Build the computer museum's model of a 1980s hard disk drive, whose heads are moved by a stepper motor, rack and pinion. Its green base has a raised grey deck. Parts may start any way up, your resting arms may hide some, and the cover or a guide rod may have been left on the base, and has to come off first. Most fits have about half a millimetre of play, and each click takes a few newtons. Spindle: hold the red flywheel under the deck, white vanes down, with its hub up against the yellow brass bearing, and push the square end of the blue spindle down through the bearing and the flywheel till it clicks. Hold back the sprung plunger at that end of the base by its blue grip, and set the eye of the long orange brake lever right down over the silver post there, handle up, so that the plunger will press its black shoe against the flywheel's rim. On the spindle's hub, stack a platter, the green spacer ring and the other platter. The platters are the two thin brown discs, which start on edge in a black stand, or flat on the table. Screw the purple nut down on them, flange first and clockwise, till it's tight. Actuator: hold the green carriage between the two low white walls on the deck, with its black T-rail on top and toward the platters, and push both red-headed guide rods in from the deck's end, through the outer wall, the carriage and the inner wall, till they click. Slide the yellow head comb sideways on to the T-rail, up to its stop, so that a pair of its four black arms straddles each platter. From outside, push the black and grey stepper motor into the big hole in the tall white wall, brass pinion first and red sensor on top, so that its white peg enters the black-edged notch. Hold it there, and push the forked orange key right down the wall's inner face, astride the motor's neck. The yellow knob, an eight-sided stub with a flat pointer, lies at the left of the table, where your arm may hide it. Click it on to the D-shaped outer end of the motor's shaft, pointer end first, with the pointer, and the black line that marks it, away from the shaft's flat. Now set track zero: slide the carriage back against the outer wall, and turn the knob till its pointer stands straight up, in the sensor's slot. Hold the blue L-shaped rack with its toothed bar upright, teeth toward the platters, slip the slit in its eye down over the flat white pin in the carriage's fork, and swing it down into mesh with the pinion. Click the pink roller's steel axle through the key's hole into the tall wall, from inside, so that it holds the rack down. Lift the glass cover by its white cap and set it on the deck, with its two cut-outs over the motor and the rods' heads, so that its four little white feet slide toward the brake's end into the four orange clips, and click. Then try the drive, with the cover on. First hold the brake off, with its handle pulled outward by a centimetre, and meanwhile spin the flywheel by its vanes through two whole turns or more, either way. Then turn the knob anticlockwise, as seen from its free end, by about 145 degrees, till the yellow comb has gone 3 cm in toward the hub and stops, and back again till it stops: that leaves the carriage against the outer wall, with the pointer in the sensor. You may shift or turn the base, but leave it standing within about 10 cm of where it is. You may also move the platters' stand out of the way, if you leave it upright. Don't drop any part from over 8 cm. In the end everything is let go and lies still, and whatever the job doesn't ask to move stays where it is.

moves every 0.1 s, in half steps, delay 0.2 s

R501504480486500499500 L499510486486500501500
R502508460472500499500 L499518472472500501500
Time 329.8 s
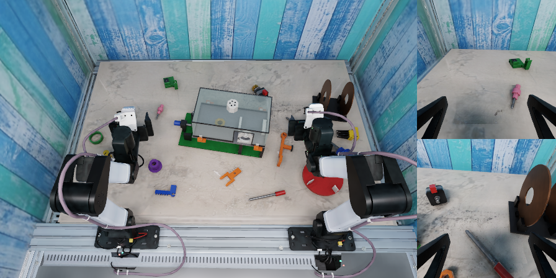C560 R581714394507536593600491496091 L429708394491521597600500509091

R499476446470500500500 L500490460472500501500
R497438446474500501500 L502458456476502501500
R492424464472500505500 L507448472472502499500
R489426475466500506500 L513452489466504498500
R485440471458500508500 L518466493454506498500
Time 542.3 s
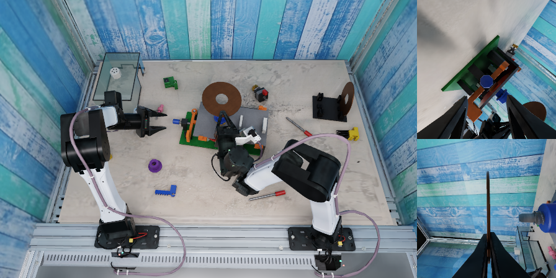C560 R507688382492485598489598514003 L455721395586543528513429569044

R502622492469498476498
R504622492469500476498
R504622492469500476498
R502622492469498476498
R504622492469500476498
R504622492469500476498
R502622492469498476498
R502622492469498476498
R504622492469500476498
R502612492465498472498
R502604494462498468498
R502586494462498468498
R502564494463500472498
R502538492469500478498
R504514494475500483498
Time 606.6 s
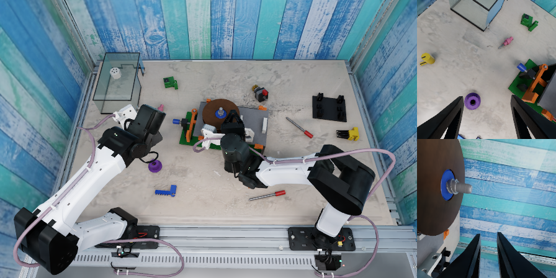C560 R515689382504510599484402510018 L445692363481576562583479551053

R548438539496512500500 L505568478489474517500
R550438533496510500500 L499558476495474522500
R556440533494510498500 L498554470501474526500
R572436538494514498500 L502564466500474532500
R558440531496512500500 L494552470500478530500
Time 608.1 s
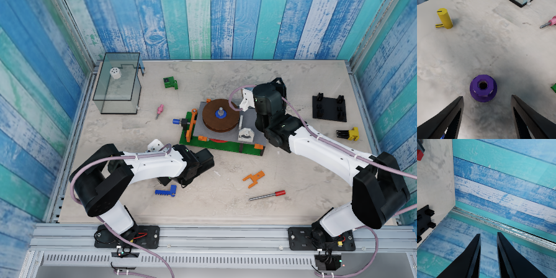C560 R552671398534521592479407529018 L451724354445566552567498574053

R587440488494514502500 L488498503503502512500
R573442490498512504500 L484498501501502514500
R571442482498512504500 L484500499499500514500
R571446476496512502500 L484500497499500512500
R588442468494516502500 L488500497497500510500
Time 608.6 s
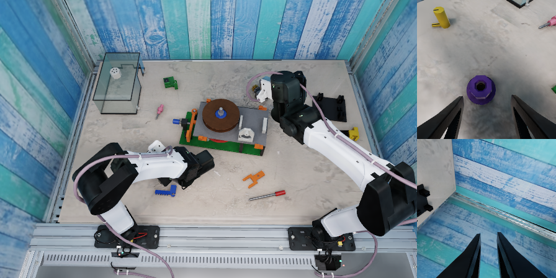C560 R565665398543524587480409535018 L451725355445564554568496574053

R572446472498512504500 L490498495498500506500
R568446465500512504500 L492498496
R566454461498512504500 L494500496
R570454460498512504500 L494500496
R564450459500512504500 L496500496
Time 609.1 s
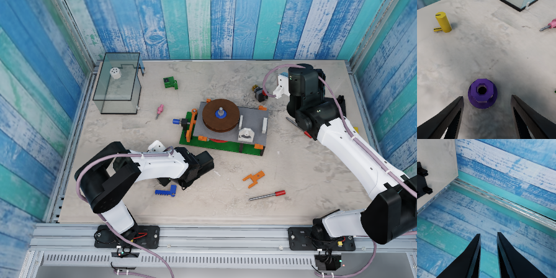C560 R577660395550528582482411541018 L450725355443562554568498573053

R546454466504508504500 L496500496
R535456472506506504500
R531458476506506506500
R531456476508506506500
R529454477510506507500
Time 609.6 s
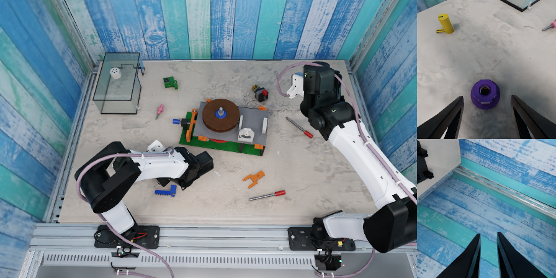C560 R586657391555529578484412544018 L449725355442561554568500574053

R527454477512506507500
R525454477512506507500
R525454477510506507500
R527454477510506507500
R523456479510504507500
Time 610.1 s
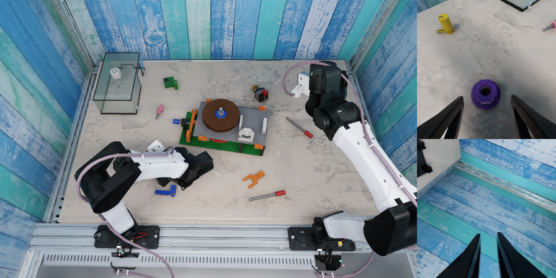C560 R590655389557529577486411544018 L449725354442561553568500574053

R517460481510502507500
R511464485510502505500
R511466487510502505500
R511466487510502505500
R511466487510502505500
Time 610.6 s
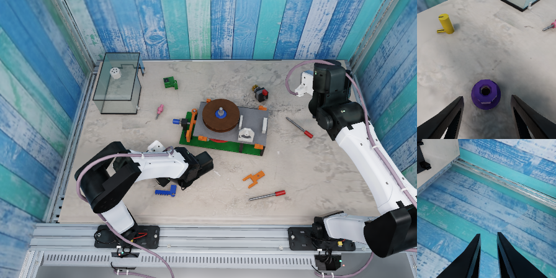C560 R591654388558529576487411544018 L449725354442561553568500574053

R509468486508502504500
R507478490506502504500
R504492496
R502506500
R500508502
R498506502
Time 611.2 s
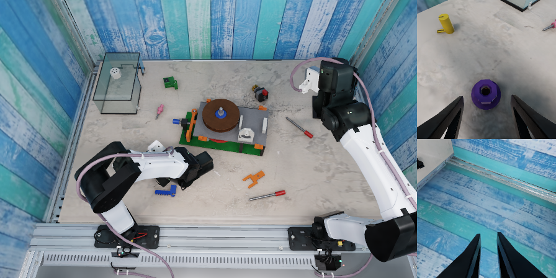C560 R593649386559526577489409540018 L449725354442561553568500574053

R498504502
R498504504
R498504504
R498502504
R498502504
R498502502
R498502502
R498502502
R498502502
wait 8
L499516512504498498500
L499528520508498496500
L499536526510496495500
L505530524510498495500
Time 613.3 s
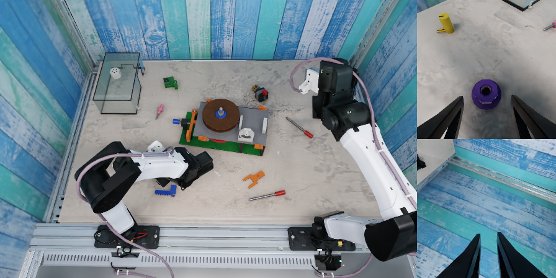C560 R593649386559527576490409540018 L449725354442562553567500574053

L505524524508500496500
L501520522506502498500
L495520520
L495520518502504504500
L499514516504504504500
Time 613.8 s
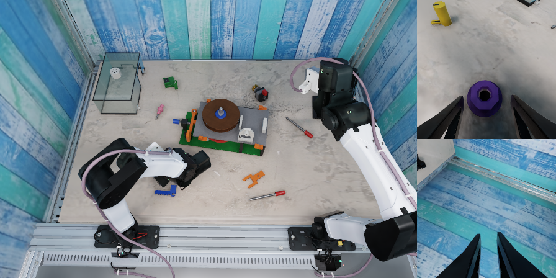C560 R593649386559527576490409540018 L447731356442562552565497576053

L497512514502502504500
L493510510
L490510507502500506500
L494508508
L497504510
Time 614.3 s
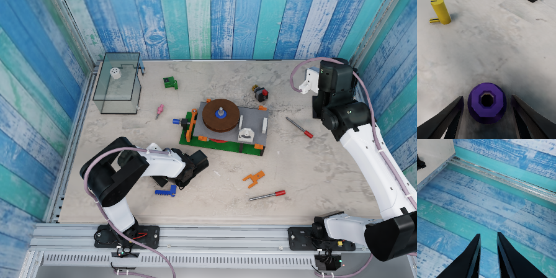C560 R593649386559527576490409540018 L446733357441562551565499576053

L501502510
L501502510
L501502512
L501502510
L501500510
L502496508
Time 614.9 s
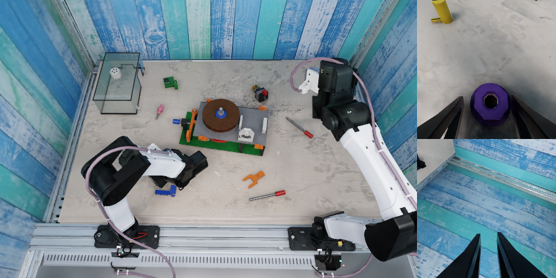C560 R593649386559527576490409540018 L445734356440562551565500576053

L500496508
L500496506
hold
hold
hold
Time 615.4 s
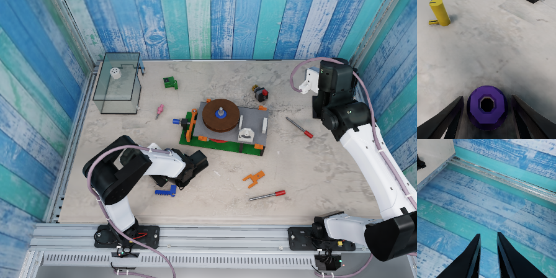C560 R593649386559527576490409540018 L445734358440560552565499576053

hold
R515494485504502500500 L500500498500500500476
R529486471506506500500 L500500500500500500476
R545480448512510503500 L500500500500500500460
R558474429516514503500 L500500498500500500468
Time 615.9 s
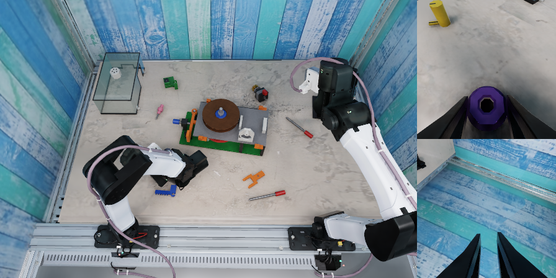C560 R593649386559527576490409540018 L445734358440560552565499576037

R552480431514512503500 L500500500500500500469
R550486430512512501500 L496488494496500502469
R548494430512512501500 L491476490494500506490
R541502436508512500500 L487470487492500508490
R542498430512512501500 L492450492492502508490
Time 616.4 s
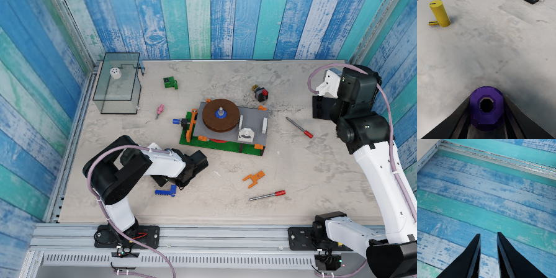C560 R603643375565521573495405532018 L445734358440560552565500576032

R542498426512512501500 L500430498492504506490
R538506432510512501500 L506428502494504504490
R529504443510510501500 L519426513494508502490
R520508457506506500500 L531428520492510504490
R520514461504508500500 L547424528492514502490
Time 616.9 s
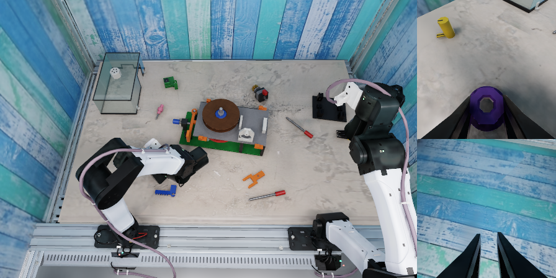C560 R611639362571515568499403523018 L445727358439560551566504575032

R514514471 L535440520494512502490
R507516482 L535446516492512504490
R505518490 L539448518490514503490
R504522494 L555436529492516502490
R502520494 L545454518492514502490
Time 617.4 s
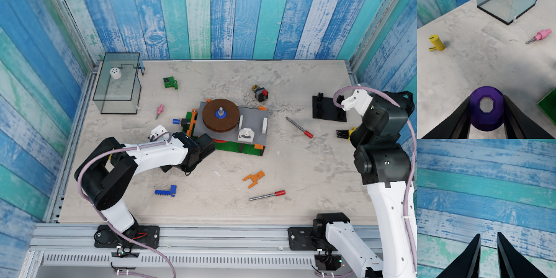C560 R614638356574512566500402519018 L452716364442561554570504571032

R502520494 L543458514490516505490
R502514494 L545456512488518505490
R502506494 L559442521490520503490
L545454512490516501490
L546458510490516503490
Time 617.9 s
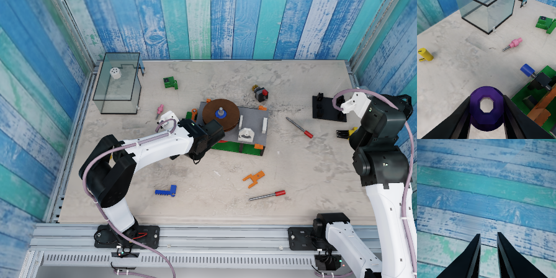C560 R614641356574513565500402520018 L461706371447561559575503566032

L548458510490518503490
L563446519490520501490
L551456513492518500490
L557466513492518500490
L563476515490520501490
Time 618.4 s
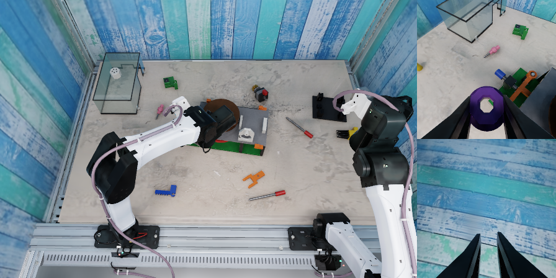C560 R615641355575513565500402520018 L471696378452561563581502559032

L581472526492522500490
L567476517492518498490
L567478515492520498490
L571478516492520500490
L587476524494524498490
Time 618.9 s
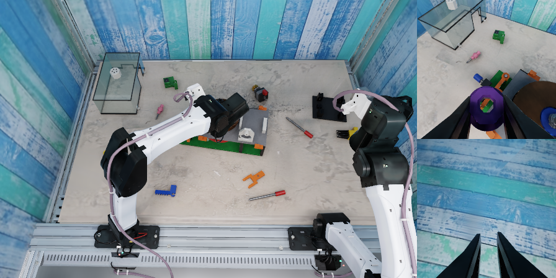C560 R615641355575513565500402520018 L482690384458560568586502551032

L569484514492520498490
L569486512494520496490
L573484514496518494490
L575484516498518494490
L571498512498518492490
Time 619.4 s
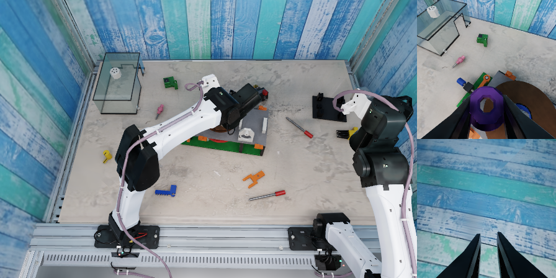C560 R615641355575513565500402520018 L493686390464560572590502543032

L562508507498516492490
L558508507499514490490
L554512505501510486490
L548514502501508484490
L542514500501508484490
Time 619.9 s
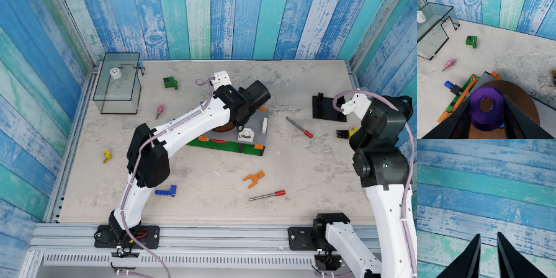C560 R615641355574513565500402520018 L500687393467559574592504538032

L538516498501506486490
L532524494499506490490
L528526491496506492490
L525530489494506494490
L525526489494506494490
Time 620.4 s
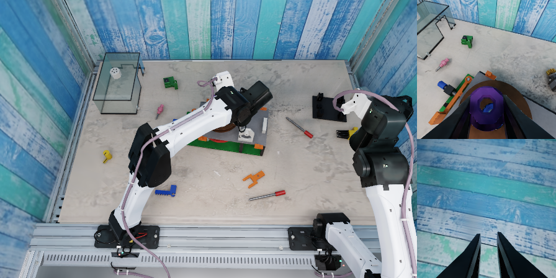C560 R615641355574513565500402520018 L502688394469559575593502537032

L526520491496506492490
L526516491497506490490
L528514493497506490490
L528512493499506490490
L528510493499506490490
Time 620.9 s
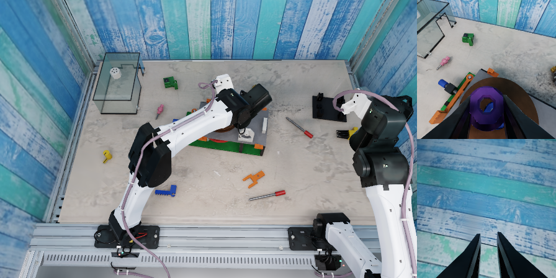C560 R615641355574513565500402520018 L502691394468559574593504537032

L528510493499506490490
L524508493498506492490
L516506495498504494490
L506504498
hold
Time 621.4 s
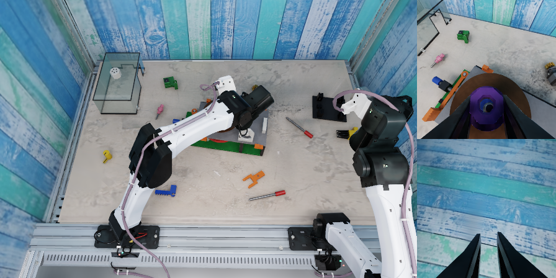C560 R615641355574513565500402520018 L505692393472560574594501535032

hold
L498496500
L498496500
L498496500
L498496500
L498496500
L498496500
L498496500
L498496500
L498496500
L498496500
L498496500
L498496500
L498496500
L498496500
L502502502502500498490
L504508506
L504510506504500496490
L504516504502500498490
L500520502
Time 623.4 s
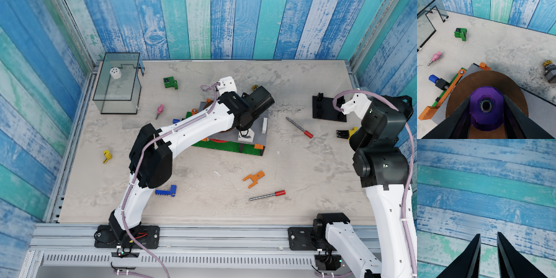C560 R615641355574513565500402520018 L505693393473561574594500534032

L500518502502500500490
L498520502
L500512502
L502504504
L502498504
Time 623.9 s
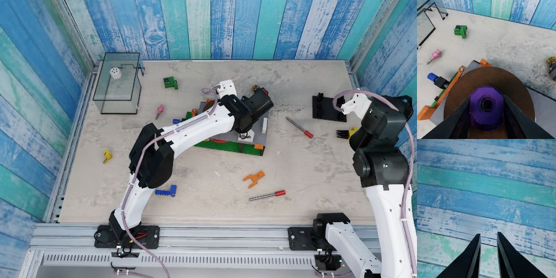C560 R615641355574513565500402520018 L505696392472562574594502534032

L502498504
L502498504
L502498504
L500496502
L500496502
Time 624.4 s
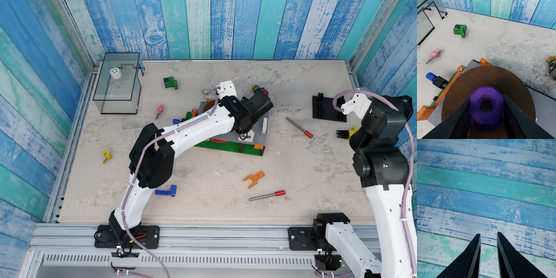C560 R615641355574513565500402520018 L505697393473561574594501534032

L498494502
L498492502
L498492500
L498492500
L498492500
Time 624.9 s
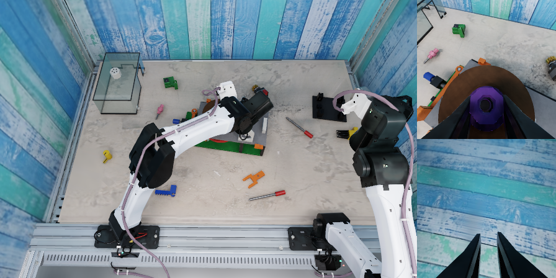C560 R615641355574513565500402520018 L506698393473561574594500534032

L498492500
L498492500
L498494500
L498494500
L498494500
L498494500
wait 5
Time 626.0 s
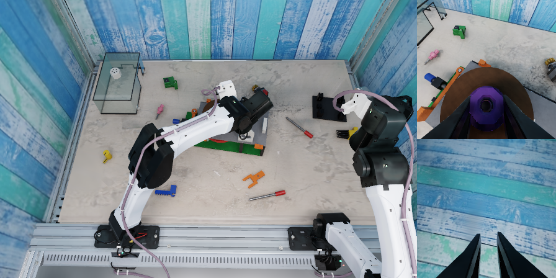C560 R615641355574513565500402520018 L505697393473561575594500534032

L502508500
L502514500498500498490
L504518500
L504522500
L504524500
L502522502
L502518502
L502512500
L504508500
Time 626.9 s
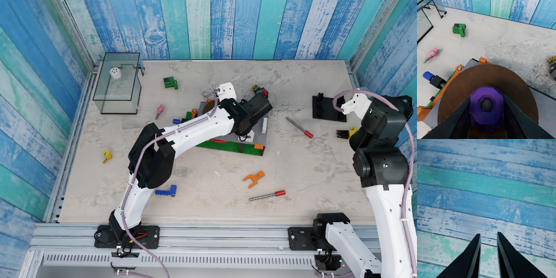C560 R615641355574513565500402520018 L505699393473561575594500534032

L504506498
L504506498
L504506498
L502506500
L502506500
L504504498
L504504498
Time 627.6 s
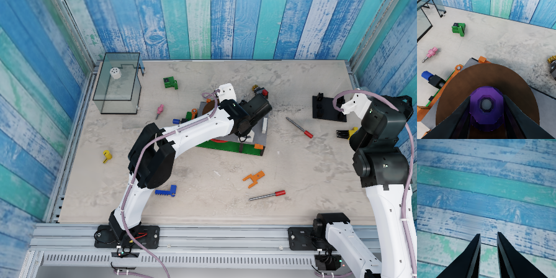C560 R615641355574513565500402520018 L505700393473561575594500534032

L504504498
L502504500
L502504500
L502504500
L504504498
L504504498
L502504498
hold
L502504500
L502504500
hold
hold
L502504498
L502504498
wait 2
L500502500500506502490
L500500502500510502490
L502500502500520502490
L502500500500530502490
L504500500500538502490
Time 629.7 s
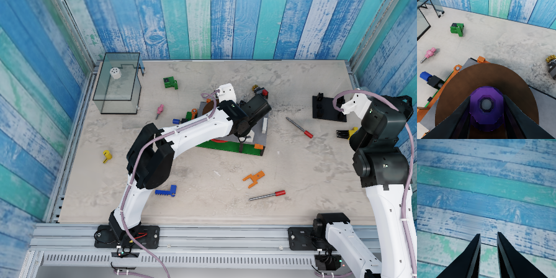C560 R615641355574513565500402520018 L505700393475560576595499532032

L506500502500542502490
L510500505500546504490
L508502502500550506490
L508500502502554508490
L510500503502556508490
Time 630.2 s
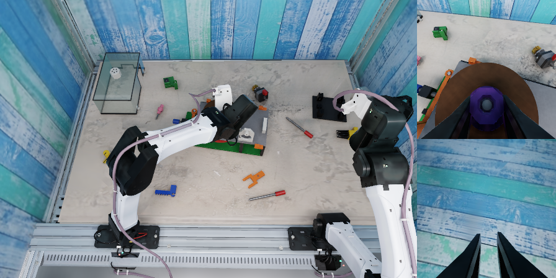C560 R615641355574513565500402520018 L505700393494561579599496510032

L510500501502560508490
L510500501504560506490
L510500501504562506490
L508500500504562506490
L508500500504560506490
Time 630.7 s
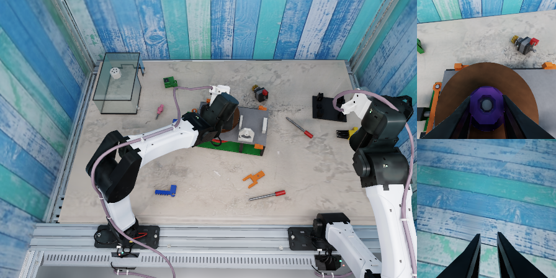C560 R615641355574513565500402520018 L506700393520561577597497477032

L508500498506560504490
L508500496506560504490
L506500496506560504490
L506500496506560504490
L506500494506560502490
